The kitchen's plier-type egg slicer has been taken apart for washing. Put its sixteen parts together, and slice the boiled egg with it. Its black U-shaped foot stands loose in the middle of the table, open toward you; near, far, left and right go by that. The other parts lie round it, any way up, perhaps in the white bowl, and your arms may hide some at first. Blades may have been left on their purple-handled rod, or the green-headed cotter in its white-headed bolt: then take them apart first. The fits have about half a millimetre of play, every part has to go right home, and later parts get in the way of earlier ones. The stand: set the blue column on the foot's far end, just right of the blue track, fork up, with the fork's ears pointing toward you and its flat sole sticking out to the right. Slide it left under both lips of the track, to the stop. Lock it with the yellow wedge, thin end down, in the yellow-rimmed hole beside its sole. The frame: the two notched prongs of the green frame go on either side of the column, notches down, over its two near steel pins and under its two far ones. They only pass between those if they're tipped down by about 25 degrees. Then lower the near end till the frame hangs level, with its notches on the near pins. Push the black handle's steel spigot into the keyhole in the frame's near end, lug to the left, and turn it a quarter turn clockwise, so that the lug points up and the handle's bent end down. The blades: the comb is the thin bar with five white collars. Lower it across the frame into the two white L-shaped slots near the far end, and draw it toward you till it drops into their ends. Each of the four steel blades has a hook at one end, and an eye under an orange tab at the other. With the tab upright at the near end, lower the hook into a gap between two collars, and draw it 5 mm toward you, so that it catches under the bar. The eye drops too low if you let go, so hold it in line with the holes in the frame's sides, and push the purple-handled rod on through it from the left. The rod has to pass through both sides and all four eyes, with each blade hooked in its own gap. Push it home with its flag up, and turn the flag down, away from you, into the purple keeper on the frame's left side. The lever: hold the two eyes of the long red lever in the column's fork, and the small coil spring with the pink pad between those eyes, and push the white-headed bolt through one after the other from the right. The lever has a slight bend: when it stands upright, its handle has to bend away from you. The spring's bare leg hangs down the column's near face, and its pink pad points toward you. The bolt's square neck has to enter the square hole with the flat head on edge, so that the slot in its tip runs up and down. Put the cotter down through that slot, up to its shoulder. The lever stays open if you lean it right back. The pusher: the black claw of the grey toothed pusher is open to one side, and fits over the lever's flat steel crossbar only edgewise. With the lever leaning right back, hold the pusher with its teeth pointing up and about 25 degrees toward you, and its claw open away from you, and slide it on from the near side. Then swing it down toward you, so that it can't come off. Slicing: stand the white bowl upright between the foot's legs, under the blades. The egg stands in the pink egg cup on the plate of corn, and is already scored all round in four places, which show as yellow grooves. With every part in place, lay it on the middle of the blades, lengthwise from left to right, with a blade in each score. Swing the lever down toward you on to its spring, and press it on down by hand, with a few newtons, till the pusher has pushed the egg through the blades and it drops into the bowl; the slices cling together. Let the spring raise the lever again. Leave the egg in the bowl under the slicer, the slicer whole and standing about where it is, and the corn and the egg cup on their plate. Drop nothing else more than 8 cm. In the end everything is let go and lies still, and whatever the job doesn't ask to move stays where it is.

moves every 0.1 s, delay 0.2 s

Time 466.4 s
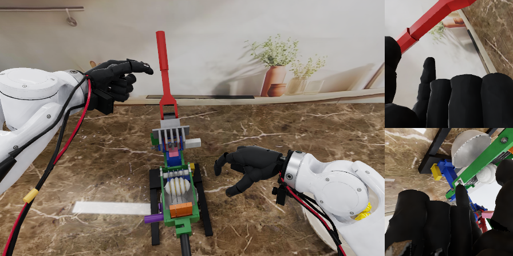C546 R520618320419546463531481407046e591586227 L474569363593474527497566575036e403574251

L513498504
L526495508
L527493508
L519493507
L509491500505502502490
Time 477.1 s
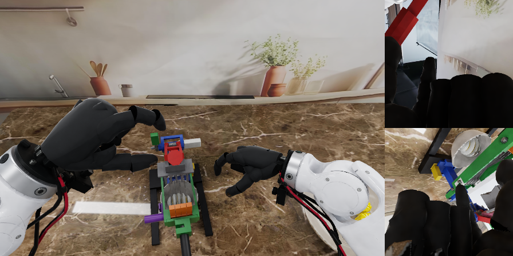C546 R520618320419546463531481407047e591586227 L484562306594535494525447581035e377559223

L484478500
L496494499
hold
hold
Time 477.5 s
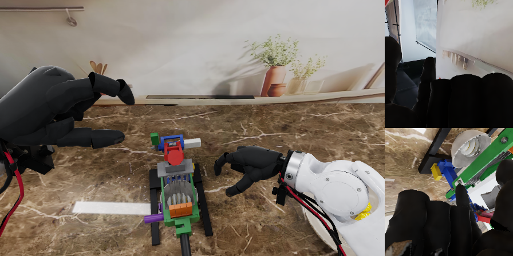C546 R520618320419546463531481407047e591586227 L475551307593536495525446580035e372547221

hold
hold
hold
hold
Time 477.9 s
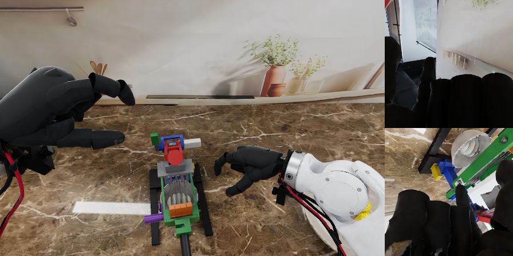C546 R520618320419546463531481407047e591586227 L475551306593535495525446580035e372547221

hold
hold
hold
hold
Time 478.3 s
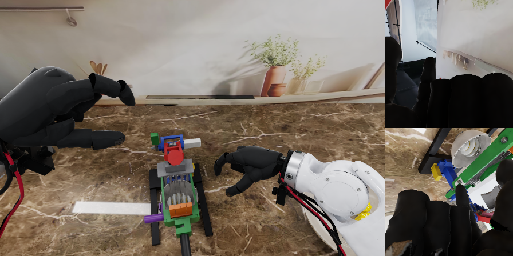C546 R520618320419546463531481407047e591586227 L475551306593535495525446580035e372547221

hold
hold
hold
hold
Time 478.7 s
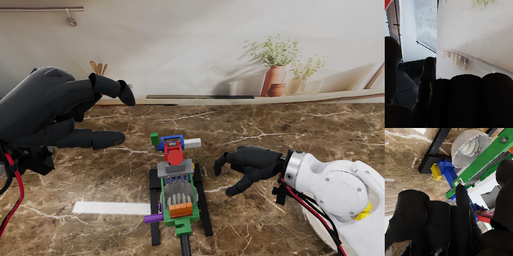C546 R520618320419546463531481407047e591586227 L475551306593536495525446580035e372547221

done
